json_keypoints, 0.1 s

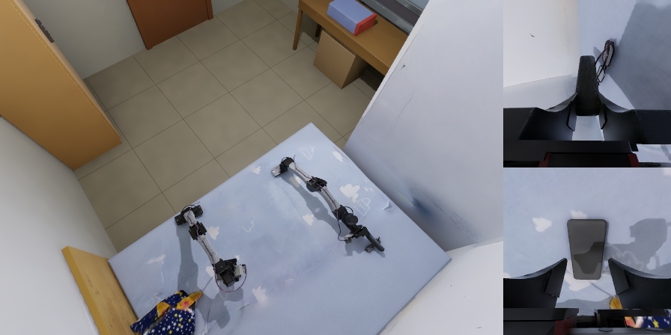R 489 -319 49, 12 35 -93, 93 -36 -1, 87. L 732 612 76, 92 27 -27, -26 -8 -96, 37. Camera 731 -286 2039, -38 21 -90, 48 88 0
{"right": {"points": [474.8, -360.4, 160.5, 439.7, -299.6, 49.6, 539.2, -337.5, 48.4]}, "left": {"points": [620.7, 579.8, 107.9, 724.3, 610.2, 48.3, 738.9, 614.7, 102.7]}}

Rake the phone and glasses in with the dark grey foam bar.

{"right": {"points": [474.8, -360.5, 160.5, 439.6, -299.7, 49.6, 539.3, -337.8, 48.4]}, "left": {"points": [609.7, 578.4, 79.6, 715.5, 608.6, 30.7, 721.8, 610.6, 49.6]}}
